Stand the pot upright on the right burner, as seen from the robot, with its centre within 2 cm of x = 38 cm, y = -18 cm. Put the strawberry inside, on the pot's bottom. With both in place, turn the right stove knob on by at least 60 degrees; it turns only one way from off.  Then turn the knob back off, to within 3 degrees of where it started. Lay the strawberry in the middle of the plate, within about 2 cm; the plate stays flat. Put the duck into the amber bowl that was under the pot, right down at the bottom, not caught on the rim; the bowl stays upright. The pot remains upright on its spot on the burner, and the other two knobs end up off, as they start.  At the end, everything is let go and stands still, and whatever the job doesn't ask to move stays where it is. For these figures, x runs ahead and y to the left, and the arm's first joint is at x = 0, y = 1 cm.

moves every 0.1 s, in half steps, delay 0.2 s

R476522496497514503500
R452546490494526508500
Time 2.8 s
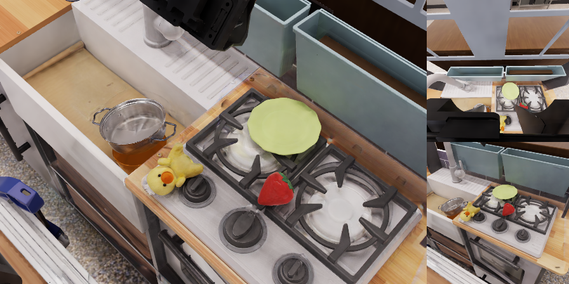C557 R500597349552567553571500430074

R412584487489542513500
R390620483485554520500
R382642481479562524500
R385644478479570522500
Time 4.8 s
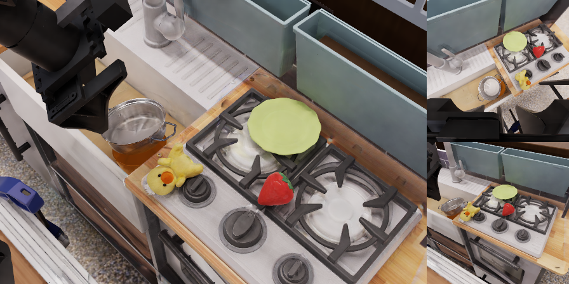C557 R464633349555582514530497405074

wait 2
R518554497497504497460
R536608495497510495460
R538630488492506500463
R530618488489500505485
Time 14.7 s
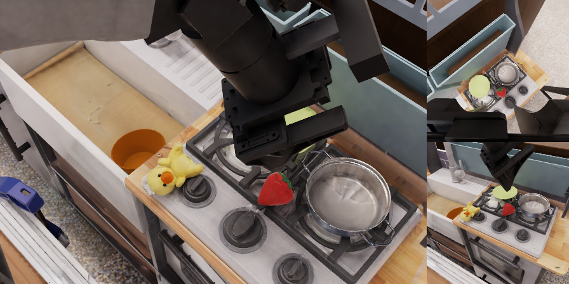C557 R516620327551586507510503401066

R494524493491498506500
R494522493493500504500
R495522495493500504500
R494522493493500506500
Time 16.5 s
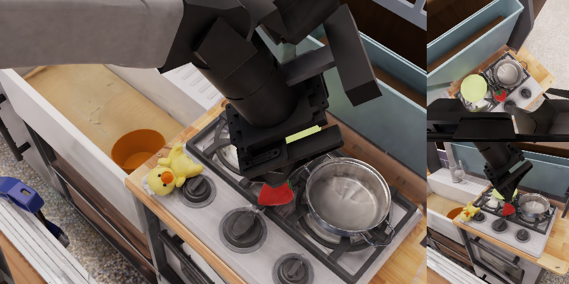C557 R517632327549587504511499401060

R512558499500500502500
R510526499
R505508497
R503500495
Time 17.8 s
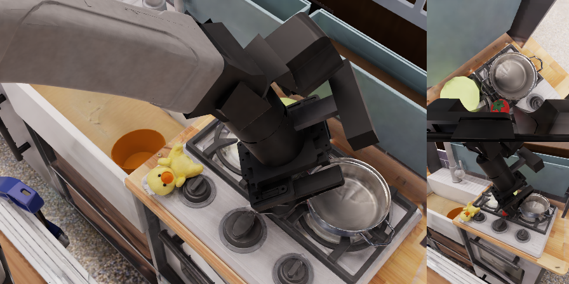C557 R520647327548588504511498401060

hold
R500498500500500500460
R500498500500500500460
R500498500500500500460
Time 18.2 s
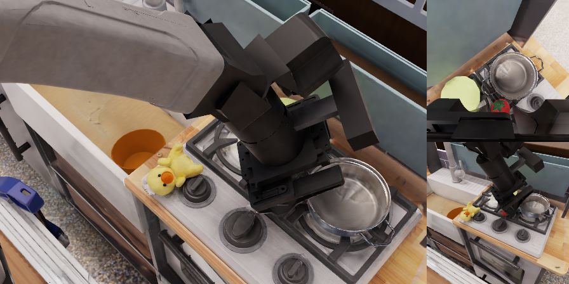C557 R520647327548588504511498401052

R500498500500500500465
R502498500500500500465
R500498500500500500465
R510476506503500495490
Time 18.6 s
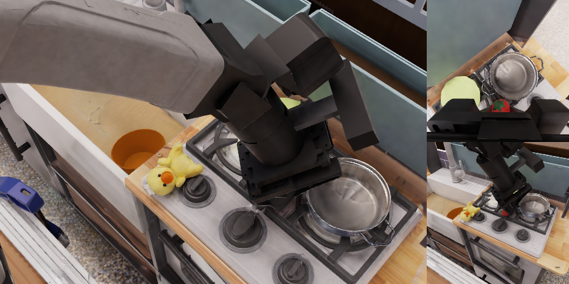C557 R520647327548588504511499401036

R517454510506500490490
R519436510506500490490
R522420513507500488490
R524392513509500485490
R519374512507498486490
R524404513507494488490
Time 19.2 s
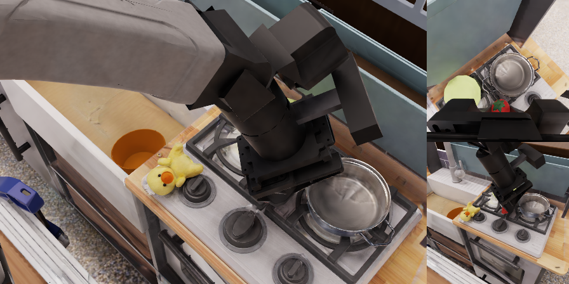C557 R519641326546589503511498401036

R530440513507488488490
R547468505504466493490
R564474498503444495490
R580472498501430496490
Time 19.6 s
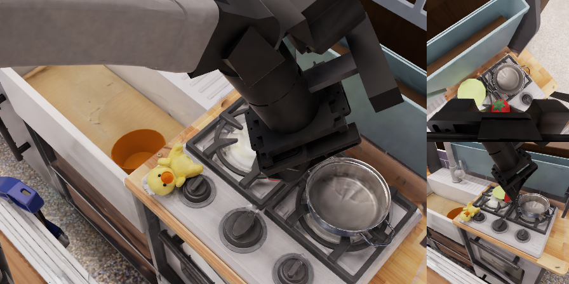C557 R522632326548588507516499401036

R581476500500422494490
R571486503501422496490
R565496502501426496490
R540536502500444498490
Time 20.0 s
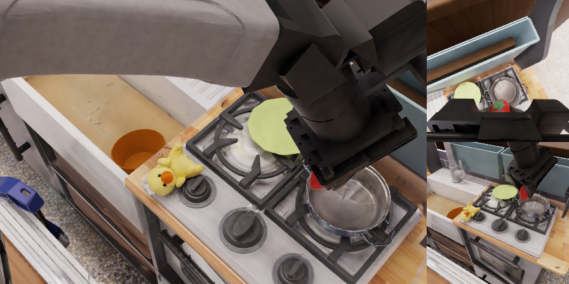C557 R533630324544588520541500409036

R519572503500462500490
R506576507500478500490
R490578502499488504490
R490550501499494504490
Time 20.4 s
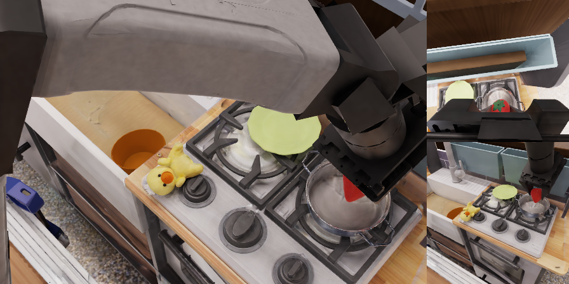C557 R541637323539587531564499423036

R492526500
R496512499
R496510499
R496510499
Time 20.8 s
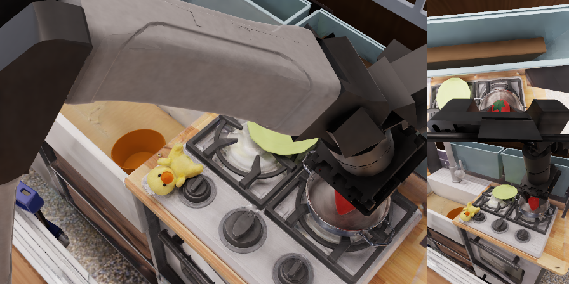C557 R540642323537587532566500425036

R496512499
R496510499
R498506499
R500504500
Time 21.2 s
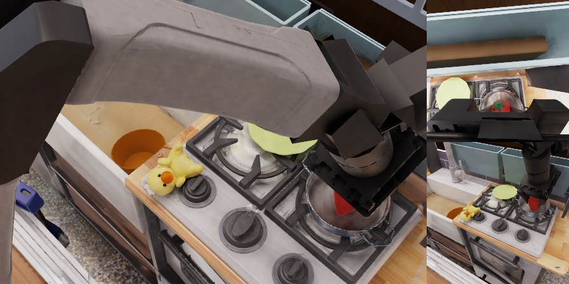C557 R539643323537587532566500425036

hold
hold
hold
hold
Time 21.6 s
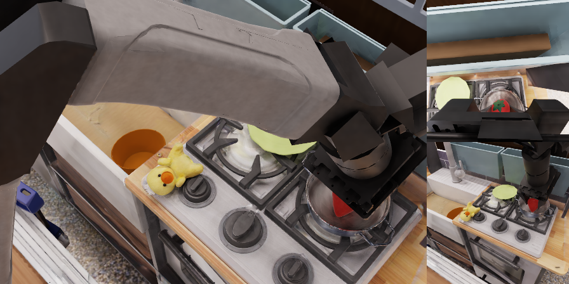C557 R539643323536588532566500425036

hold
R500500500500500500515
R500500500500500500515
R500500500500500500514
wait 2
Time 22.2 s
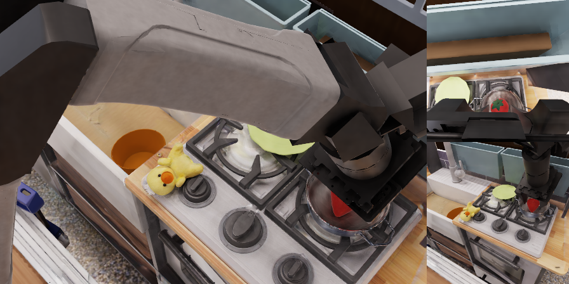C557 R539643323536588532566500425050

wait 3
R509476502501500496500
R516454504502500491500
R518436506502500491500
R520418507503500489500
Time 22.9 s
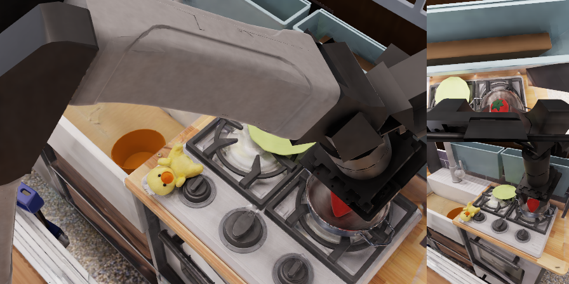C557 R539643323536588532566500425049

R524392506502500485500
R517376504502498485500
R490412468490492494489
R464452431478486502489
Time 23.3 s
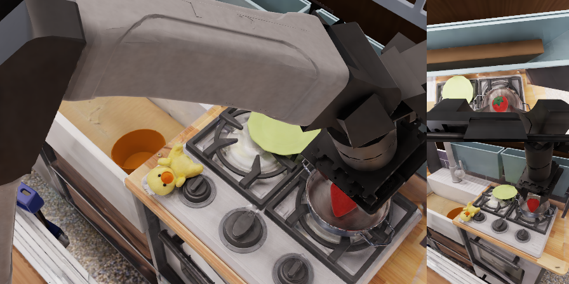C557 R538637323532590531566502425049

R434490395469480514500
R419512376462476522500
R431540400468478519500
R457560430476480510500
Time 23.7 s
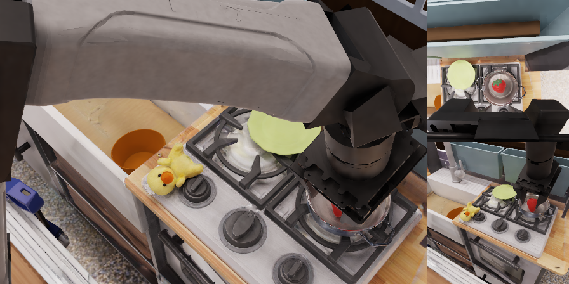C557 R527636310517596522571503430037

R482554470488486501500
R496546491496492499500
R499526496
R497514497
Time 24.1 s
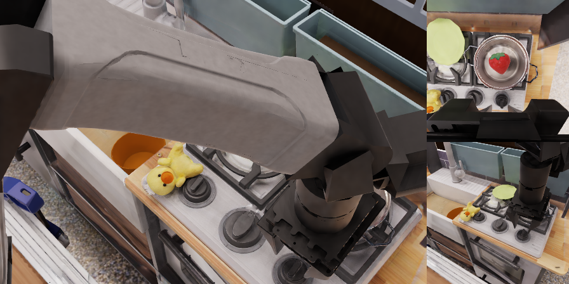C557 R522646303512598517576501435037

R499502494
R501498496
R501498496
R501498496
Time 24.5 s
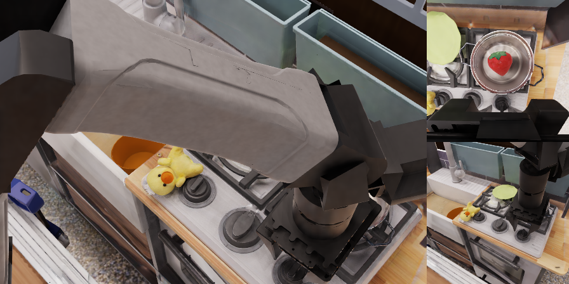C557 R522648303511598516577502436037

R501498496
hold
R500498498498500499463
R499498496498502499463
R496498501500532500479
R500494506504562499495
R500492506504582499495
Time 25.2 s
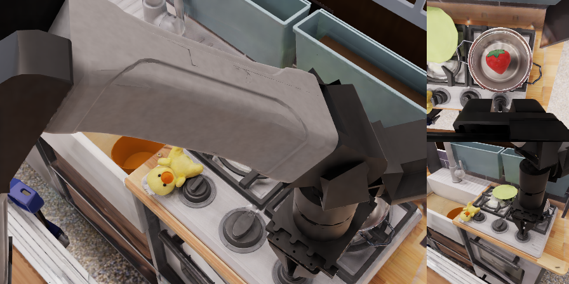C557 R522648302512598514576500435006

R501492506503590497495
R501492506503594497495
R503492503505594497495
R503490503503594495495
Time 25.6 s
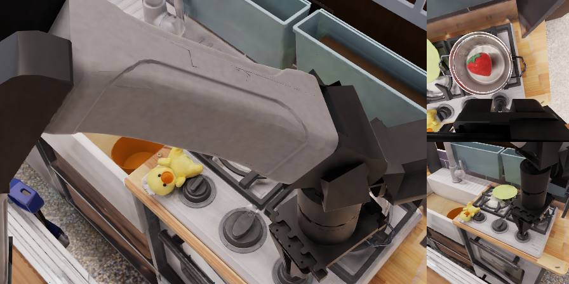C557 R522648302516598508550499414006

R500492502503596497495
R504490501503596495495
R504490501503596495495
R501494498501590498495
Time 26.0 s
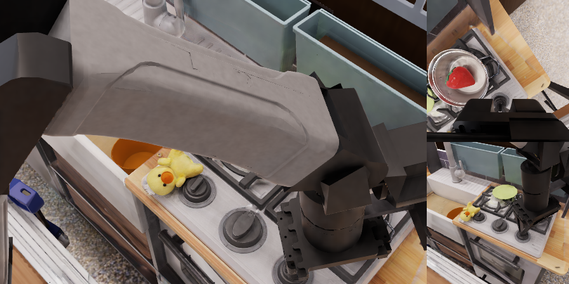C557 R522648302518598500504499400006

R499496496500586498495
R499496496500562498495
R499496496500540498495
R499496496500522500495
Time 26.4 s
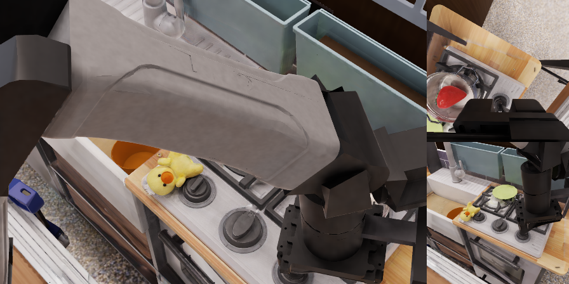C557 R523648303517598493466499406006

R499496494498514500495
R499496494498510500495
R499496494498508500495
R499496494498506500495
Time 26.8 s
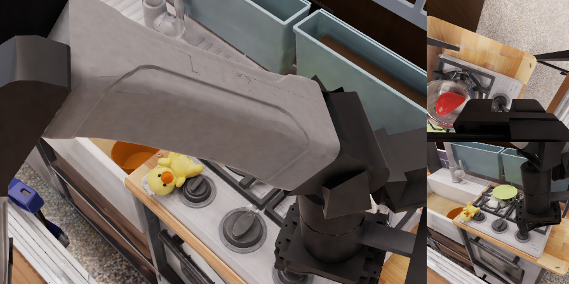C557 R523648303517598492460499409006

R499496494498506500495
R498492500502472500495
R498486509503436497495
R497488511503412497495
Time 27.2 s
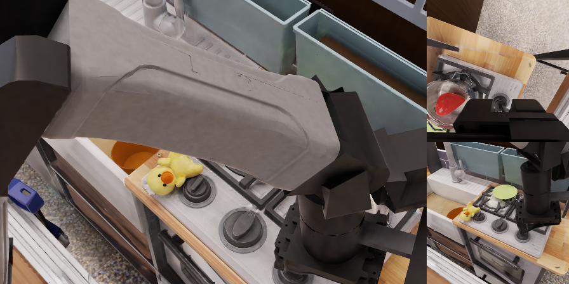C557 R523648303517598492460499409006

R495488514503402497495
R497488511503400497495
R497488513503398495495
R498488515503398495495
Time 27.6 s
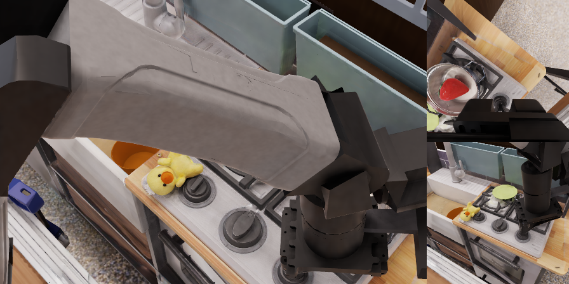C557 R522648303518598500499500400006

R498488515503396495495
R498488515505396495495
R500488516505396495495
R498490517505402497495
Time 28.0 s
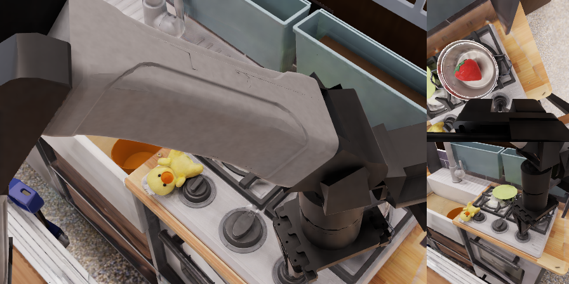C557 R522648302516598508545500411006

R498492517506406499495
R502492510503436497495
R504492501501466498495
R503492503501484498495
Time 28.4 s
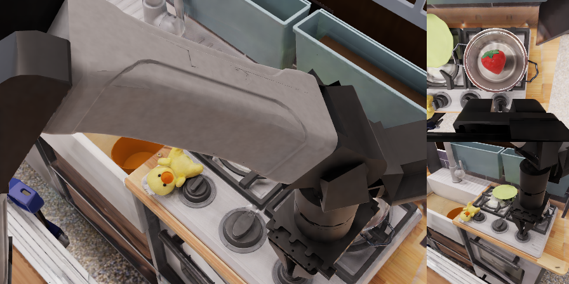C557 R522648302512598514575500434006

R503492503501488498495
R501492506502488500495
R501492504502488500495
R503492505501490498495
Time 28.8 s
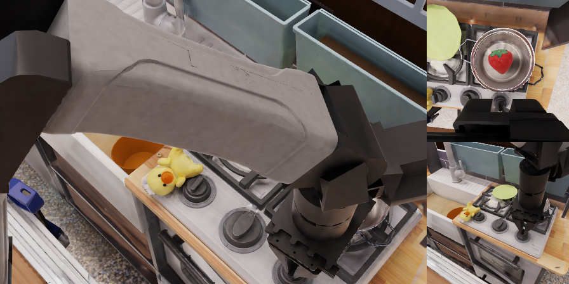C557 R522648302511598515579500439006

R501492506501490498495
R501492506502492500495
R503492503
R503492503
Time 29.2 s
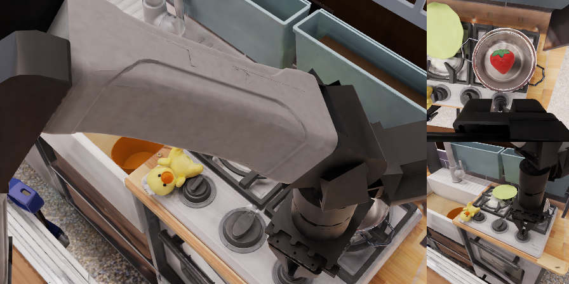C557 R522648302511598515581500442006

R503492503
R503494503
R503492503
R505484503501496498540
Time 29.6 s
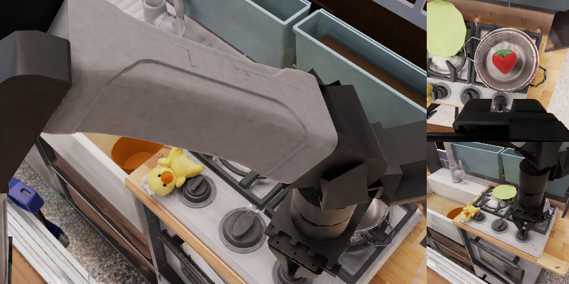C557 R522648302510598516582500443006

R505476503501490496540
R509470504502492493540
R518462506503496489525
R520450507503500487507
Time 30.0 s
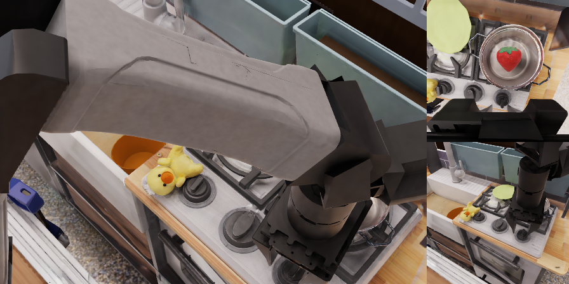C557 R520646301506599515585503447053

R520444507503500487500
R516438506503502489500
R514434507503502489500
R518446512509502487506
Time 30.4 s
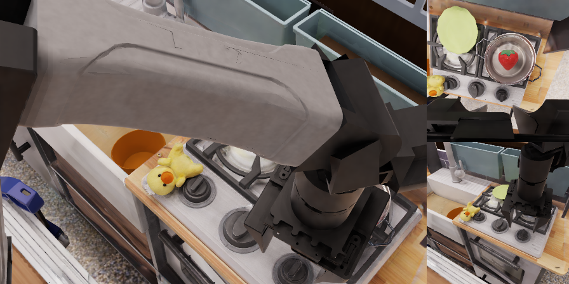C557 R521639301507599516585503448060

R525458516513502484506
R542442537531500476500
R557418556548498469500
R569400567557498463500
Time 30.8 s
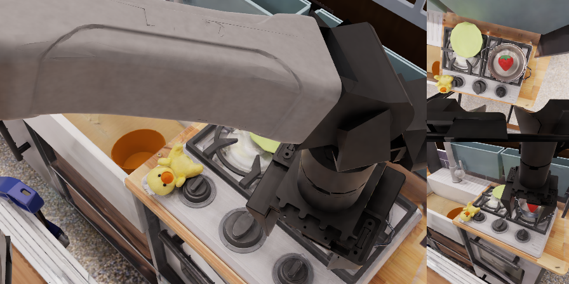C557 R523632304510597521586502449067

R572396572560498460500
R550452566543496475500
R531506556526494489500
R511524536512498499500
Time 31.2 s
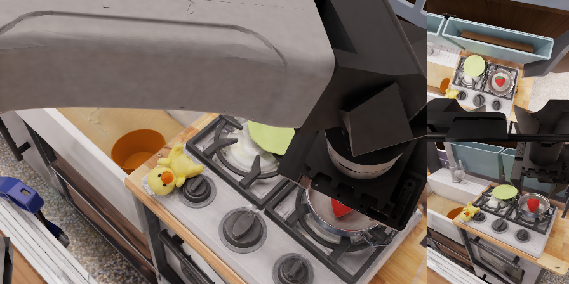C557 R533620312525587543587499451066

R502530522505500505500
R494534516504502509500
R493534514502502508500
R495534512502504508500
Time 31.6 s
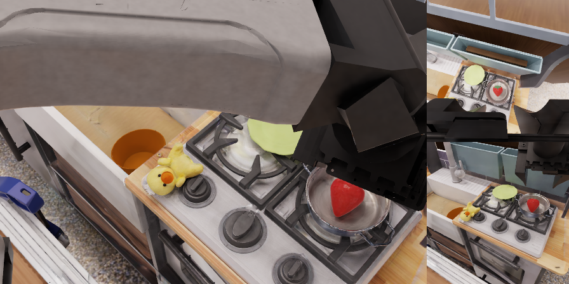C557 R536617316530581550588497453066

R495534512502504508500
R492528508501504510500
R495518503501502506500
R499508502
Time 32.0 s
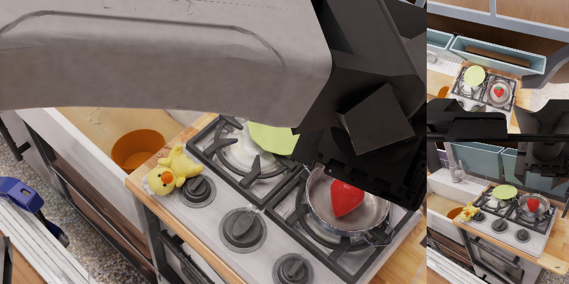C557 R536621317528582550588500452066

hold
hold
hold
R506538507498500500483
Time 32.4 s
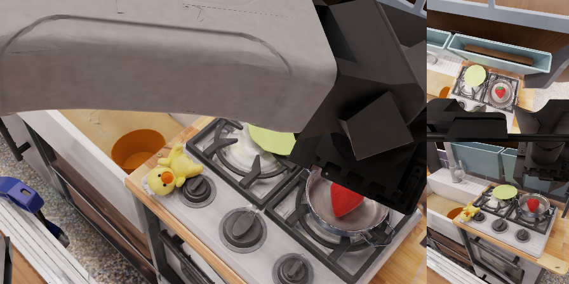C557 R535622317527582551587501451066

R512578514496502501483
R510606522493502506500
R508616523492504508500
R507588521495502505500
